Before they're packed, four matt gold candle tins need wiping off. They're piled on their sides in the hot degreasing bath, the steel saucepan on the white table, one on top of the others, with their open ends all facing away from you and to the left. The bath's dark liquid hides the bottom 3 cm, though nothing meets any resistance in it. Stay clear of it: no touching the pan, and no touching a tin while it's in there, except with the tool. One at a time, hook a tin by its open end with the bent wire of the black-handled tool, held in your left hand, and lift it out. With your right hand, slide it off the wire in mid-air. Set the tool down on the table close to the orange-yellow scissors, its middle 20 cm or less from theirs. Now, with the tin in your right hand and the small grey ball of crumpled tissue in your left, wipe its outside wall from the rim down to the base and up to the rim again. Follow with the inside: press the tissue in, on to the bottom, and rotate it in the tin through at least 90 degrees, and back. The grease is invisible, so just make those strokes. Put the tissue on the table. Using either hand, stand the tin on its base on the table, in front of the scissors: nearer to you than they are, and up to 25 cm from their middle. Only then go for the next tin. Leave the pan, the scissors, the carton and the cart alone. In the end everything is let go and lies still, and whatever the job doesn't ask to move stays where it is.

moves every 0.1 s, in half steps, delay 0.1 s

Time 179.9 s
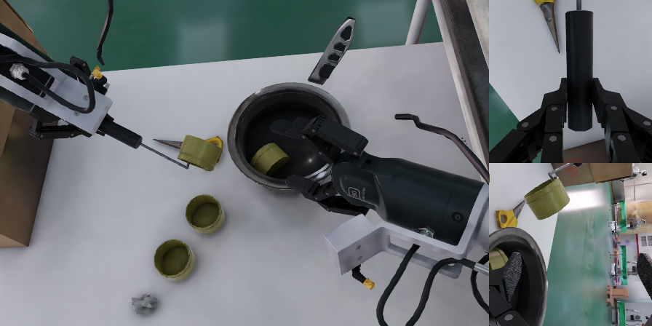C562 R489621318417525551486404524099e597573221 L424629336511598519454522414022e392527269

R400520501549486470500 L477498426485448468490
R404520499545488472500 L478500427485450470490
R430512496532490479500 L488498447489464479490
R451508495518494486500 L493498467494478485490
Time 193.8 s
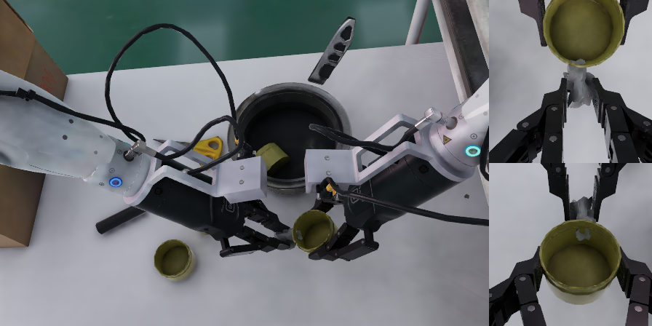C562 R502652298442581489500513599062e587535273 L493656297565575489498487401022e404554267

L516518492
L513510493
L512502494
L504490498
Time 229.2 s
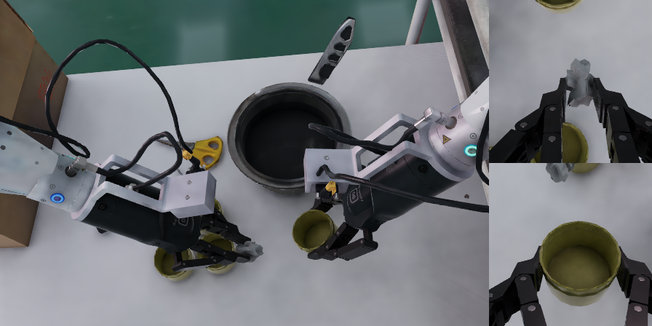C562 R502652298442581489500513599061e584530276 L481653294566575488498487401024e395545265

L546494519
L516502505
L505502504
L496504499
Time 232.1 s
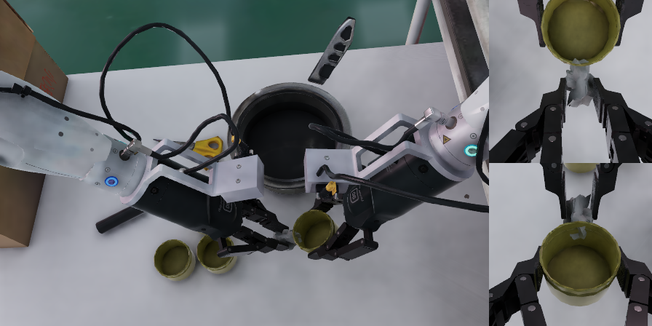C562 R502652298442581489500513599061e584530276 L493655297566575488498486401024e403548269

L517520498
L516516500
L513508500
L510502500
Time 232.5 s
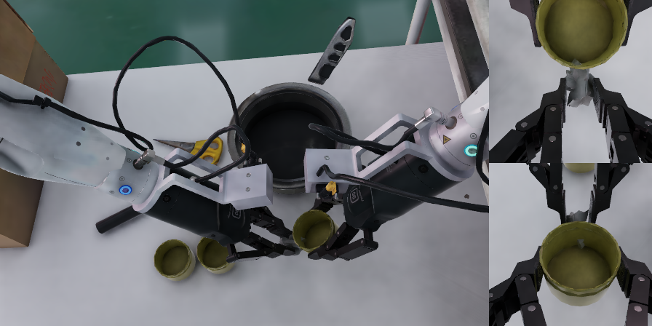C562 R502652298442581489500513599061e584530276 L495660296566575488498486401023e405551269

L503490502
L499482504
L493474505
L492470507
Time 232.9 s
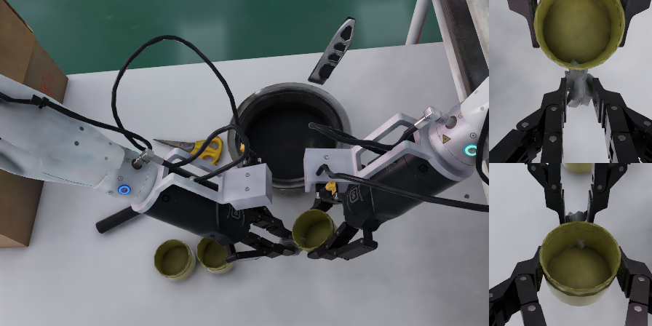C562 R502652298442581489500513599061e584530276 L495659296566574488498486401022e405551269

L491468508
L491468508
L492472507
L493476505
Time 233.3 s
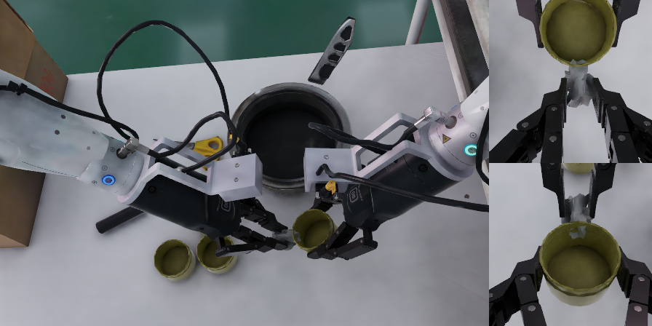C562 R502652298442581490500513599061e584530276 L492653297566574488498486401022e402547269

L499484504
L502492504
L503494502
L503494502
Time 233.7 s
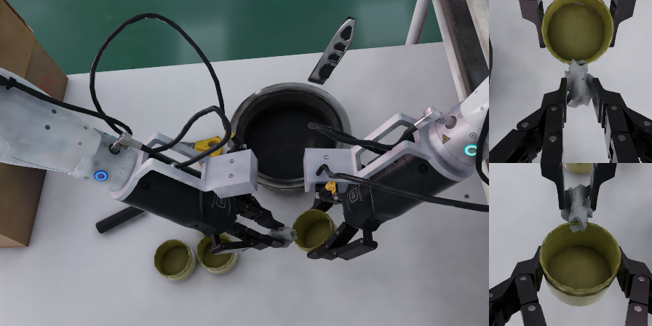C562 R502652298442581489500513599061e584530276 L491651297566574488498486401022e401546269

L500500500
hold
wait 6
L498492503506508502490
L495486503513516503490
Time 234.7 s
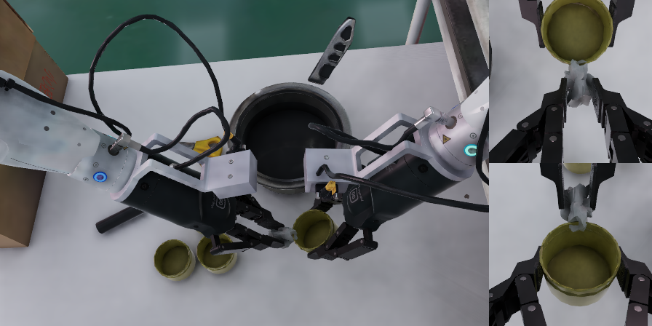C562 R502652298442581489500513599061e584530276 L491651297566574488497486401022e400545269

L493472505525532504490
L492464507535544504490
L509470507542554502490
L520484503544562502490
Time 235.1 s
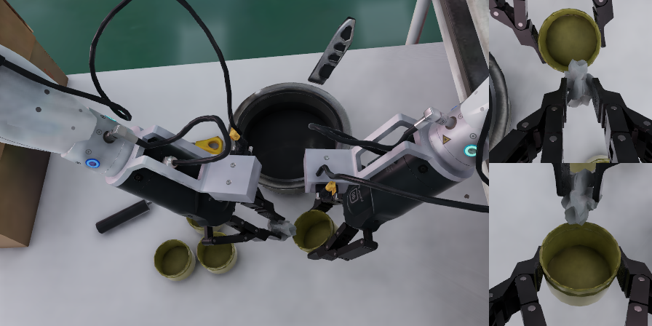C562 R502652298442581489500513599061e584530276 L491645298562578487472506404022e400541271

L532488502546564500490
L533488503546564500490
L529498502537550501490
L524506501527538501490
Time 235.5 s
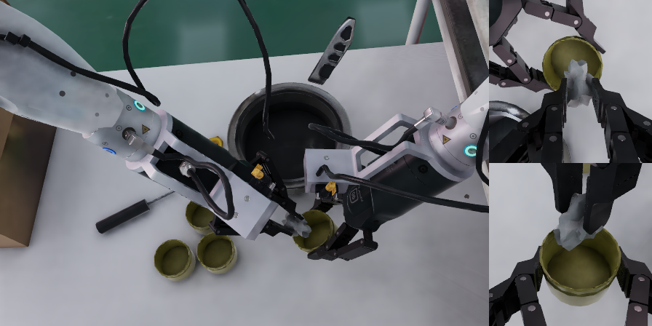C562 R502652298442581489500513599061e584530276 L497642299557581487435534432022e404539275

L521530496518526504490
L524544496512516504490
L521548493506512505490
L513542493506510505490
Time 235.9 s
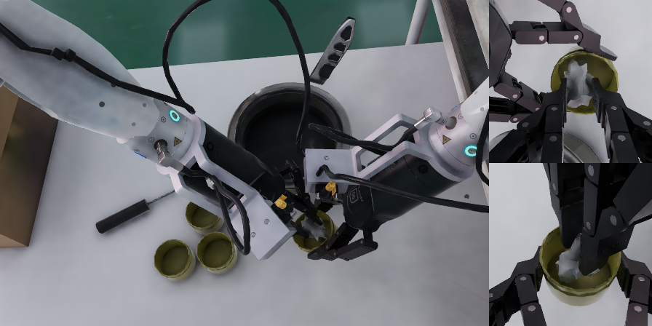C562 R502652298442581489500513599061e584530276 L503647298554583487425540448022e409541278

L507524498503506502490
L498512496
L494506501
L493506499
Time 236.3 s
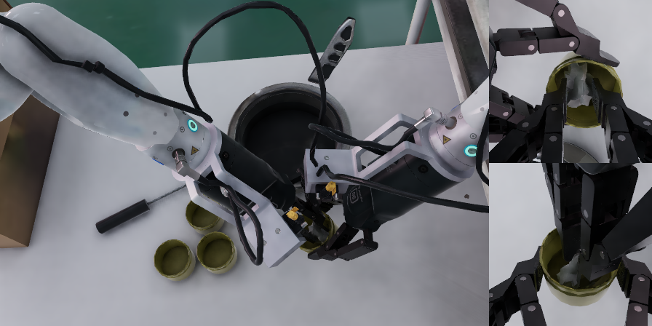C562 R502652298442581489500513599061e584530276 L505651298553584487423541451022e412543279

L493504499
L494504501
L496504499
L496504499
L496502499
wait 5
L501502498
L501504498510514497490
L503504500521530496490
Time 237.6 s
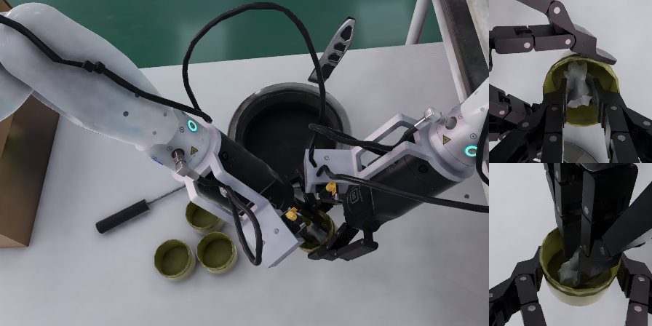C562 R502652298442581489500513599061e584530276 L505651298552584487421541454022e412543279

L501504498537558491490
L501502498551584489490
L500502497554588489490
L502502497555590488490
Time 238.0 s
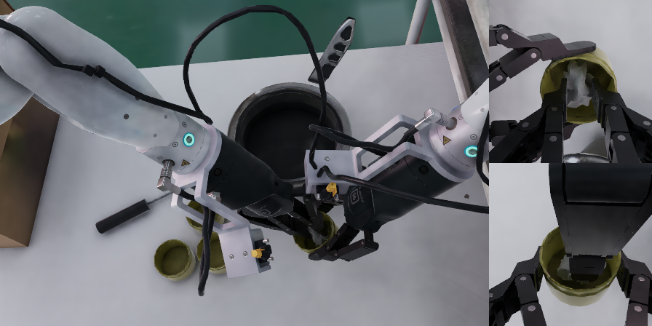C562 R502652298442581489500513599061e584530276 L505651299551585488416552511022e412544278

L504502495554590486490
L501502496553588488490
L500502497553588488490
L498504499555590488490
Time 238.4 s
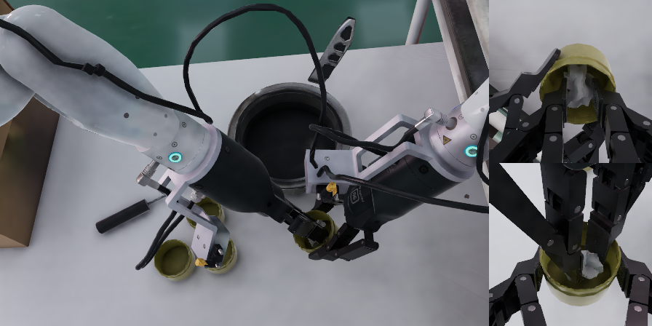C562 R502652298442581489500513599061e584530276 L505651299552585489454539580022e412545278

L498504499540564491490
L497504500528542494490
R497498498 L496502502490482503490
R497498498 L493502505456426511490
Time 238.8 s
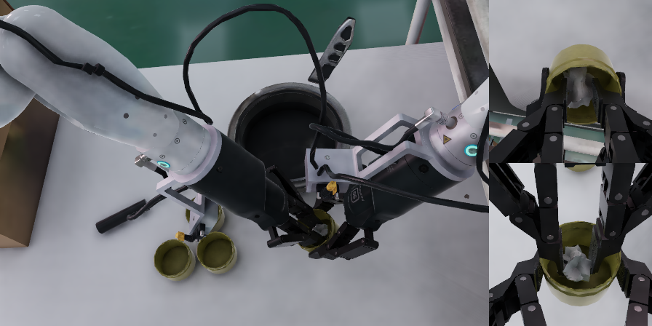C562 R502652298442581490500513599061e584530276 L506651298552584489489520597022e412546277

L495500503446412514490
L498498503445412512490
L502498501445410512490e500506497
L506498502445410512490e501508496
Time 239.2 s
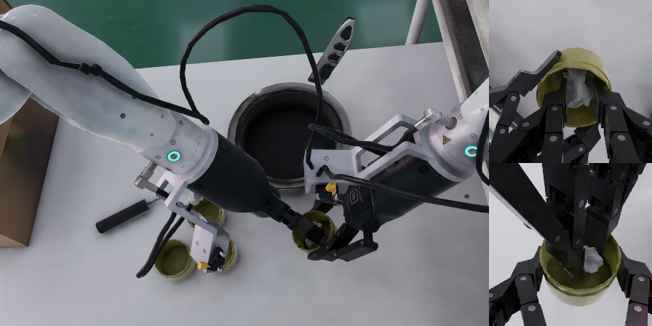C562 R502652298442581489500513599061e584530276 L504651298551585488439546565021e412545277

R503502502 L508500499446410511490
R503502502 L508500499446408511490
L508498499450418509490
L506498499453424509490
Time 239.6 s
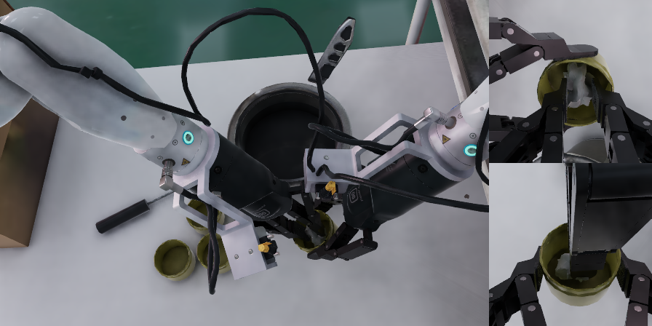C562 R502652298442581489500513599061e584530276 L504651298551585488415548480021e412546277

L506498502473458505490
L506498499494492501490
L506498499
L507500498
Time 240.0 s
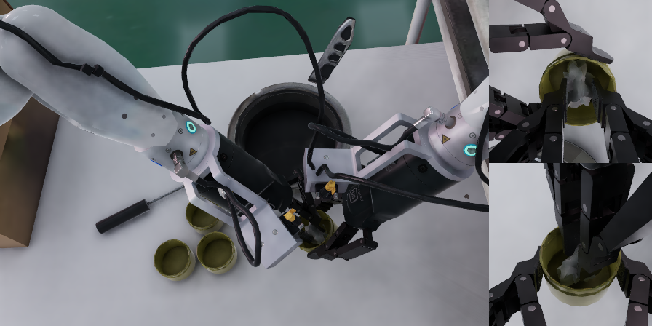C562 R502652298442581489500513599061e584530276 L504651298551585487422540452021e412545277

L500500500
hold
hold
hold
hold
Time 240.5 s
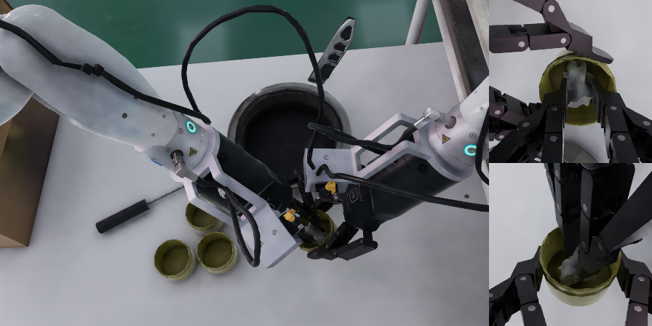C562 R502652298442581489500513599061e584530276 L504651298551585487422540452021e412545277

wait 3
L493486502
L486472505
L475454509
R505504497 L473440512
R505504497 L456460504496490499490
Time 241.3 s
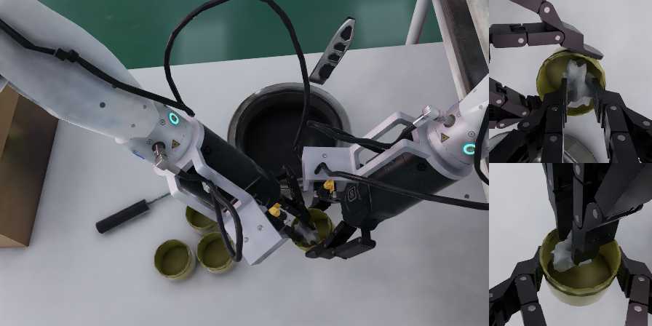C562 R501651298442581489500513599061e584530276 L500648298551585486422539452021e409543277

R504504498 L444484494488482499490
R504502501 L413510478480472500490
R503502500 L398522471476462499490
L386532467474458500490
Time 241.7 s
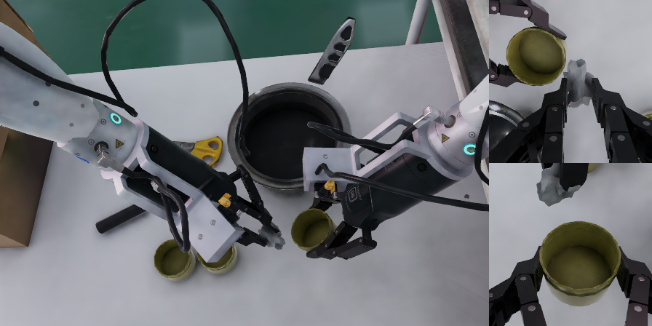C562 R501651298442581490500513599061e584530276 L484645295553584485430533436021e398540270

L389532466474456500490
L389532466476454501490
L390534465478454503490
L391538468480454502490
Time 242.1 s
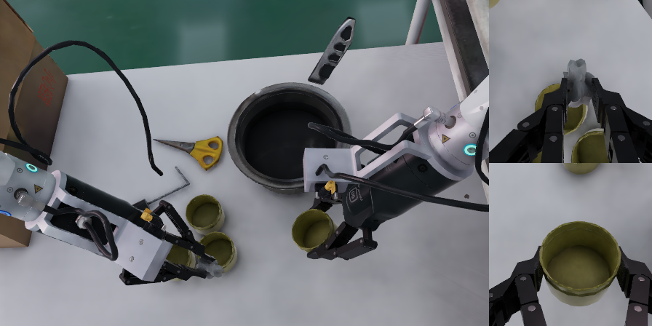C562 R501652298442581489500513599061e584530276 L463652287556582486450520415021e387540258

L392540469482454504490
L397544470482454506490
L404544476485458506490
L436544488491470505490
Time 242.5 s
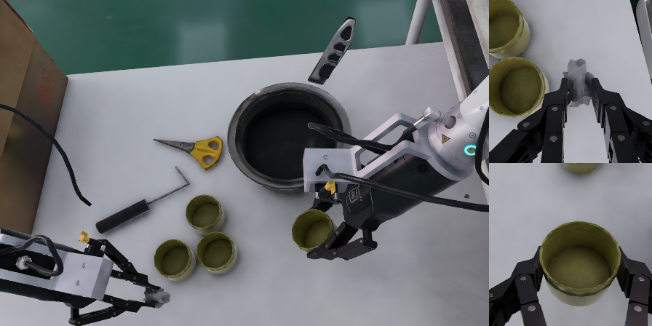C562 R501652298442581489500513599061e584530276 L438662277556583493483503402021e380540245

L464542497495480503490
L494534508500492500490
L504528511
L513512513
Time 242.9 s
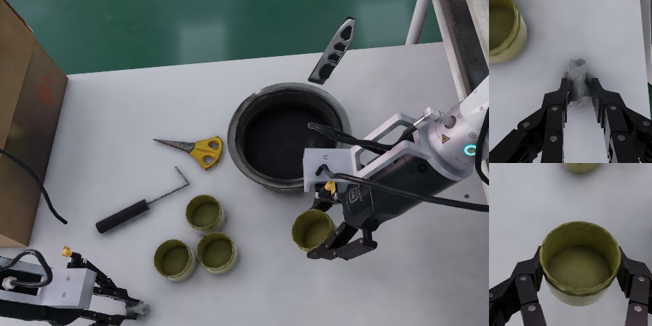C562 R501652298442581489500513599061e584530276 L429671274554584495494498400021e381543243

L510502510
L507498511
L507498511
L510498510
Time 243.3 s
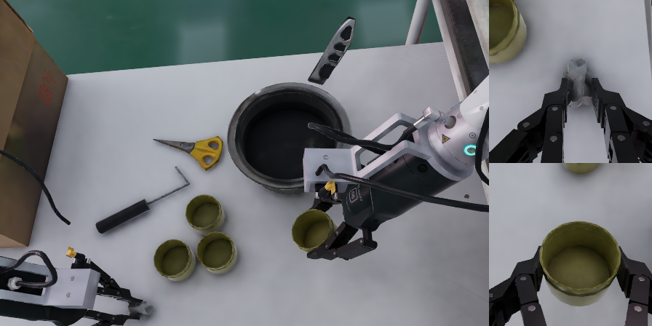C562 R501652298442581489500513599061e584530276 L430672274554584495494498400021e382545244

L510498510
L507498508
L503498505
L502498504
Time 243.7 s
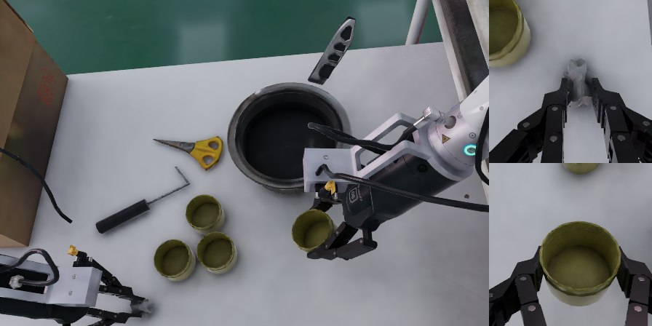C562 R501652298442581489500513599061e584530276 L431672275555584496494499400021e382545244

hold
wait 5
L497492500500500500530
L494486501500500500530
R490498503502504507490 L487466500500500500522
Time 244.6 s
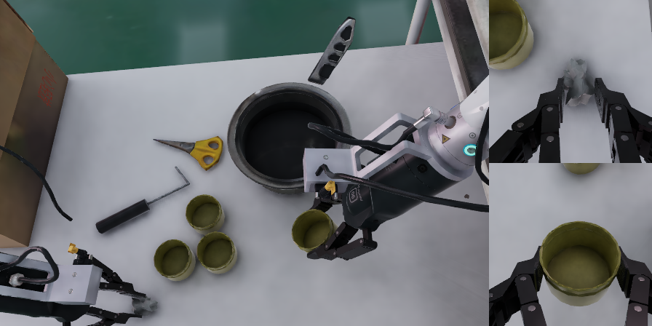C562 R501652298442581489500513599061e584530276 L431671276555584496494499400028e382544244

R481496505505506514490 L484448500500500500506
R461490510509516530490 L471440521
R444484517512524543490 L462438539500500503500
R439488516515534542490 L454430553501498506500
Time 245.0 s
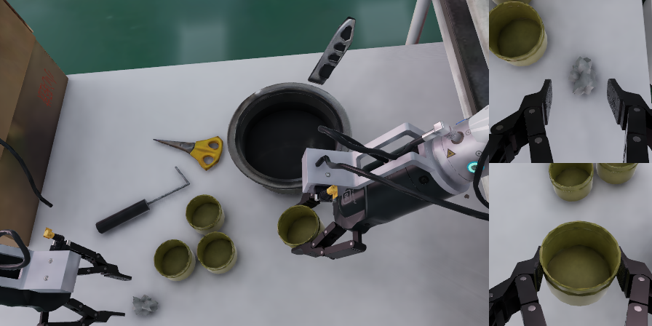C562 R494649300430571498504507600061e590539269 L428660280555583497495500400050e378538244

R433488521516540541490 L450424555502500507500
R430492521515548532490 L461444540
R431500527513554523490 L474466523500498503500
R442512518508556516490 L488488503
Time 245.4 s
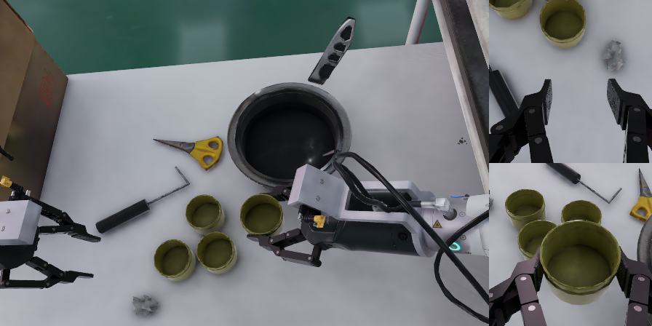C562 R480646306418549530532496595061e596561245 L420647290553585499496502400050e378532248

R457526512502558514490 L494498498
R491540493496558512490 L493504492
R515544481496558512490 L495504493
R528546484493548505490 L495504493
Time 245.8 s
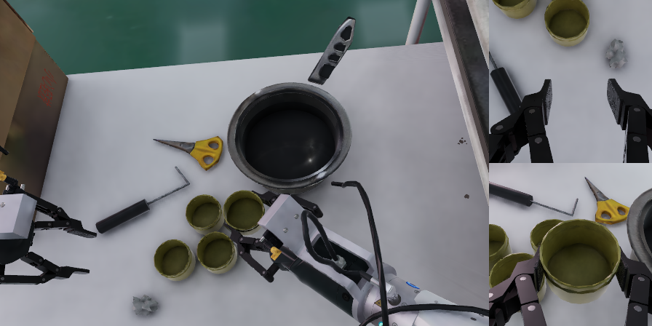C562 R477651310434541563567496574061e581583211 L419646291553585500497502400050e378531248

R520542485490538503490 L496502492
R511534509490524497490 L498502493
R501544511487512495490 L498502496
R498536519492504494490
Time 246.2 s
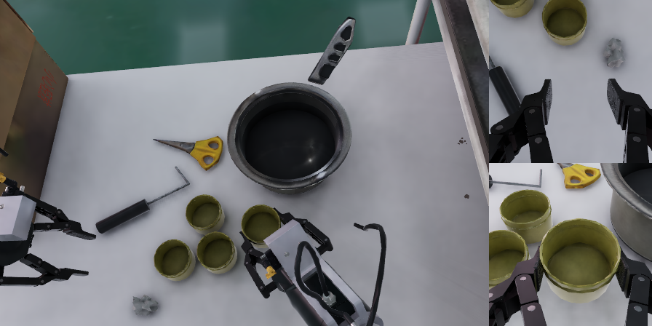C562 R482661308450546573582499557061e560587190 L419646291552585499496501400050e378531248

R500532520
R498528516
R498520516
R495504513
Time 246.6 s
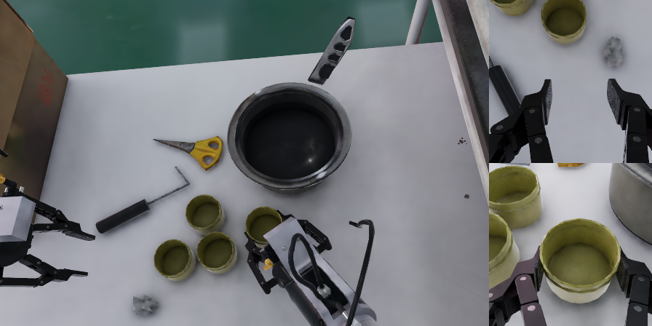C562 R482668310452550572583499556061e557588194 L419646290552585499497501400050e378531248

R495496509
R497494508
R498496506
R498496506
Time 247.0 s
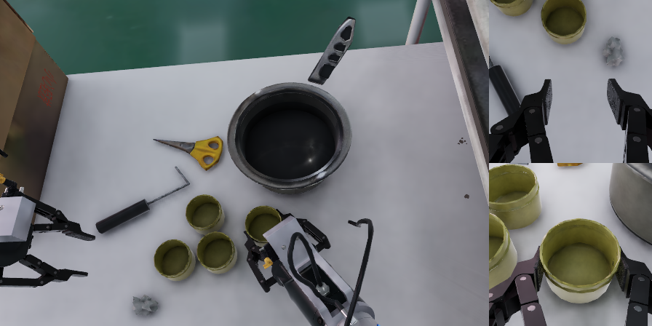C562 R482669311452549572583499556061e556588195 L419646290552585499496501400050e378531248

R498496506
R499496504
hold
hold
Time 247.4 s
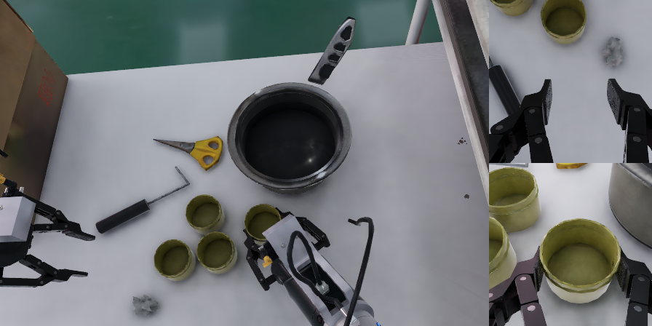C562 R482669311452549573583499556061e556588195 L419646290552585499496501400050e378531248

hold
R500502500498500499514
R500504500498500499514
R500502500500500500511
hold
